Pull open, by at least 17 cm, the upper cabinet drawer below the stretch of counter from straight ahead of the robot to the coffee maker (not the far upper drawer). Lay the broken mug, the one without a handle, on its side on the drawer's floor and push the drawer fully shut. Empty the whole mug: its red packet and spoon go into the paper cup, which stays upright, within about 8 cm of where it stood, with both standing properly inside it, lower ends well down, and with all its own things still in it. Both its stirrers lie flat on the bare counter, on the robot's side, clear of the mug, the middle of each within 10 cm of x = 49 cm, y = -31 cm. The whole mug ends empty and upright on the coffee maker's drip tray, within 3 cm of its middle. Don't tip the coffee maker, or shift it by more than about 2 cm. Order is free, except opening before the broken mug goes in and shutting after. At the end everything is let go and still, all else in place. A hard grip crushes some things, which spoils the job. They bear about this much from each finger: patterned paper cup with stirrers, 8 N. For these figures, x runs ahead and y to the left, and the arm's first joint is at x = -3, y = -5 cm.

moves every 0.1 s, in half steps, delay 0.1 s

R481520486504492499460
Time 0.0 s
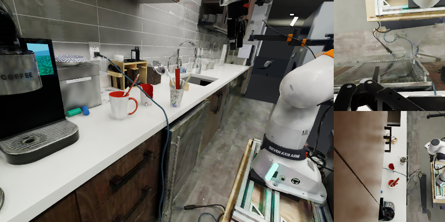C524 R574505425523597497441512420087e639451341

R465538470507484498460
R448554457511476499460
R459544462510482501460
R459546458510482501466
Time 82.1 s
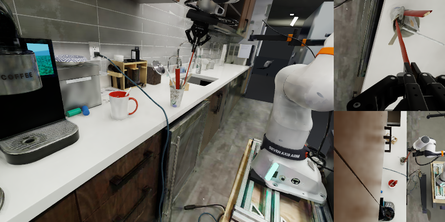C524 R537512470492596528405484527006e632444372

R497518510
R499512510
R499508510
R499504510
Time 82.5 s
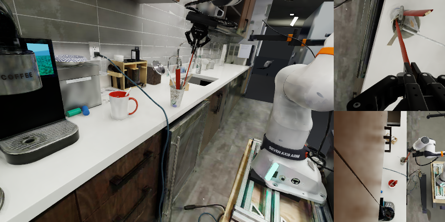C524 R537513470492596528405484527006e632444372

R499504510
R499504510
R499504510
R498502508
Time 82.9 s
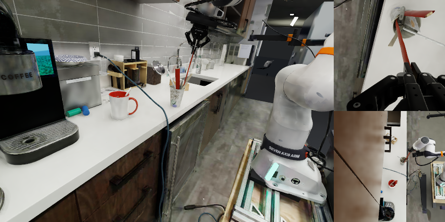C524 R537514471492596528405484528006e632444372

R498500506
R499496504
R499494502
R499494502
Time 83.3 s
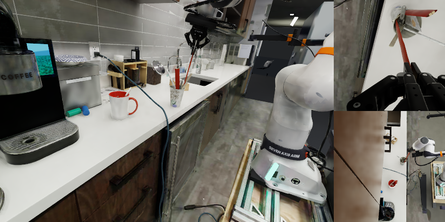C524 R537514472493596528405485528006e631444372

R500494500
hold
hold
hold
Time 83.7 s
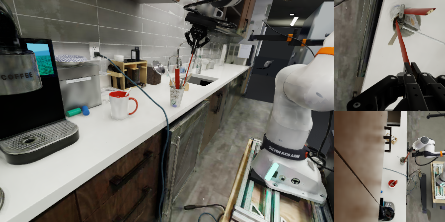C524 R537514472493596528405484528006e631444372

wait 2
R501508498
R501516498
R501524498
R501530498
R502534499
R500536500
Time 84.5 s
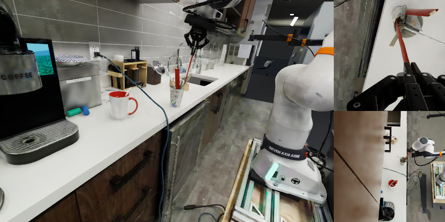C524 R537517472494596528405486528006e629443373

R499540502
R499542502
R499546502501496504495
R499548504
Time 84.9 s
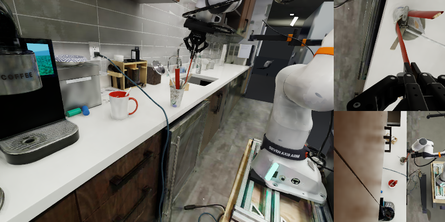C524 R537521472494596527405486528006e628443373

R497550503501496504495
R497546503501494502495
R498540501501494502495
R498528499501494502495
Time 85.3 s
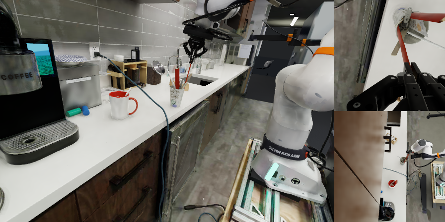C524 R536527473494596527405486527006e627443374

R498524499501494502495
R498524499501494502495
R498526501501494504495
R498528501501494504495
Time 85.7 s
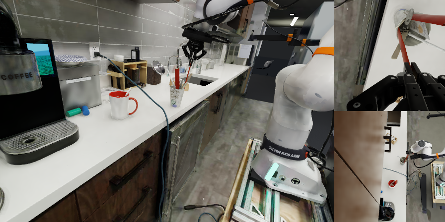C524 R536529473494596527405486527006e626442374

R498528501501494502495
R498522499501494502495
R499516498501494502495
R501510498501494502495
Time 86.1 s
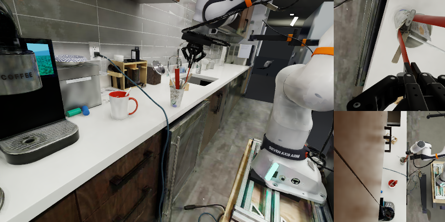C524 R536532473494596527405486527006e625442375

R501508498501494504495
R501506498501494504495
R501506498501494504495
R501506496
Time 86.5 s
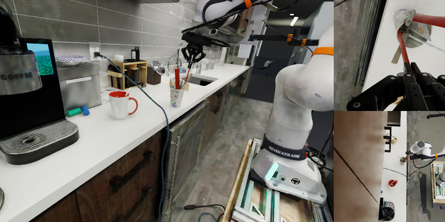C524 R536533474493596528404486526006e624442375

R502504494
R500500494
R500496494
R499494496
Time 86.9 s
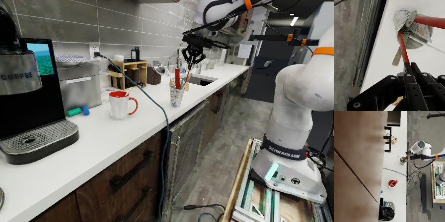C524 R536534474492596528404485524006e625442375

R499496496
hold
hold
hold
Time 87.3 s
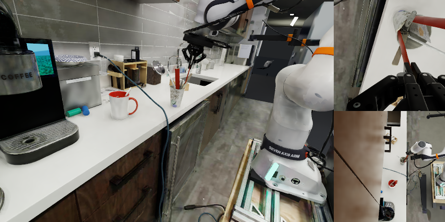C524 R536533473491596528404484524006e626443375

hold
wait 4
R501500502501502498519
R501500502501502498519
R501500502501502498517
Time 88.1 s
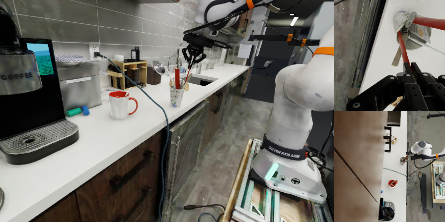C524 R536533473491596528404484524016e626443375

R499500502500502500508
hold
hold
hold
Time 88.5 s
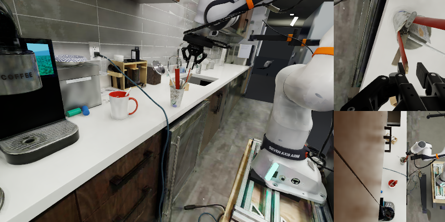C524 R536533473491596528404484524024e626443375

hold
hold
hold
hold
R495466494500502500524
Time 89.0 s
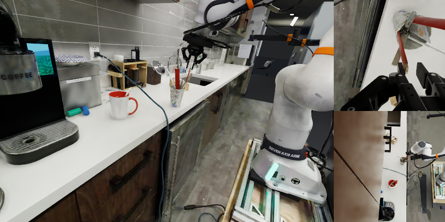C524 R536533473491596528404484524024e626443375

R491430487502502501524
R466432469503504503521
R444444449502506507512
R431468437501508509500
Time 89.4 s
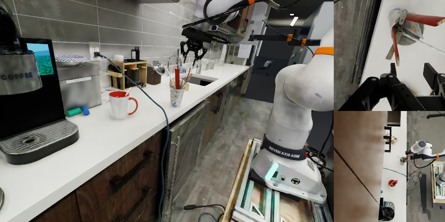C524 R531525471490595530405482526048e626443374

R451486449498508506500
R447496448498508506500
R444502445500508508500
R431504437500510508500
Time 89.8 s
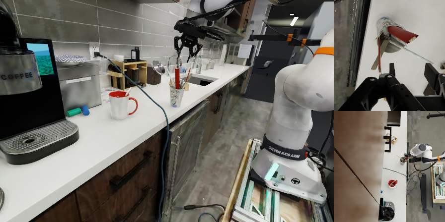C524 R523523465488594532407478529048e625442373

R443508447500506508500
R437510447499506510500
R435514446501508511500
R425514437502510513500
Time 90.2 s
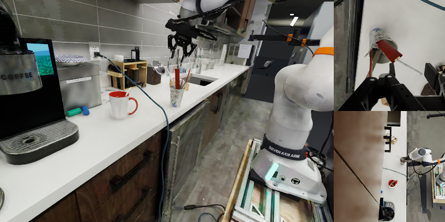C524 R514523457486593534409475533048e623442372

R439514448501506511500
R439516446501506511500
R440518444501508511500
R431518437503508511500
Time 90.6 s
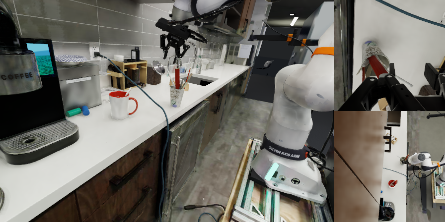C524 R505524449484592536412470537048e619441371

R445516447503506509500
R445520447503506509500
R444522445503508509500
R438524437505508512500
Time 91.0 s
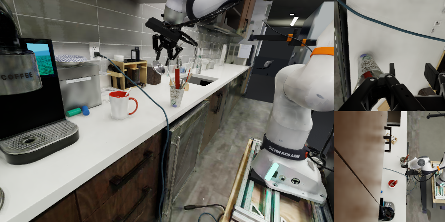C524 R496526440482591538415466540048e616440370

R451520449503506509500
R449524447503506509500
R449526442503506509500
R443528434505508512500
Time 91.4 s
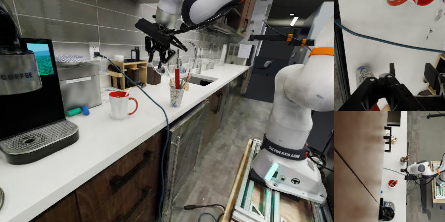C524 R488528432479589540418462543048e612440370

R453524448503506509500
R452528445503506509500
R451528443503506509500
R446528437505506510500
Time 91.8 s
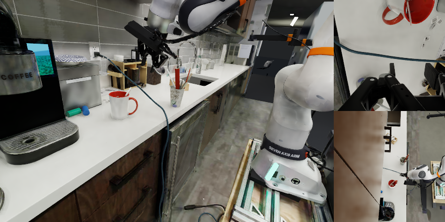C524 R481532421477587543422457545048e607440369

R453524448504504507500
R455522455502504507500
R459520464502504507500
R462518467502504507500
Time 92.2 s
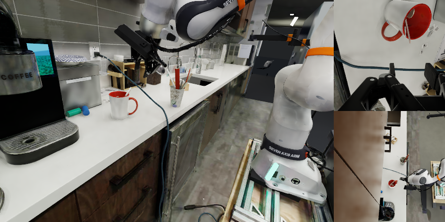C524 R476535413476586545425454547048e603440368

R465516470502504507500
R468514474500502506500
R473512479
R474510482501500504500
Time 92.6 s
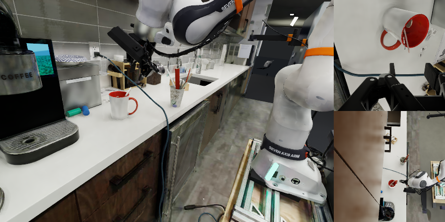C524 R473537410475585546426452548048e600440368

R476510482
R477510480
R479512481501500504500
R481510486
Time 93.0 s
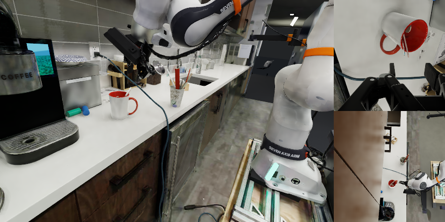C524 R471538408474584547427451548048e599440368

R485508489
R487506494
R489504495
R489504495
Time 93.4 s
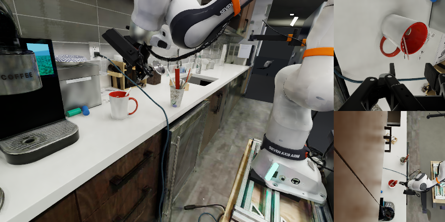C524 R471538407474584548428450548048e598440368

R491504495
R494502498
R495502503
R499500504
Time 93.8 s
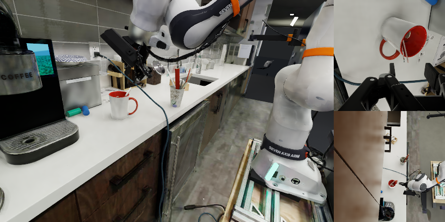C524 R470539406473584547428450548048e597440368

hold
hold
hold
hold
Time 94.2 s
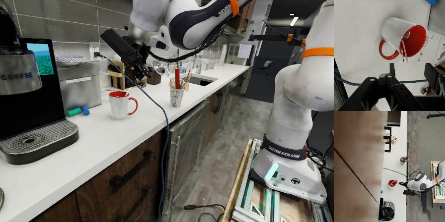C524 R469539406473584547428450548048e597441368

R500520515501494502500
R497540529503486505500
R500558535503484505500
R503566537501488504500
R505552525499492502500
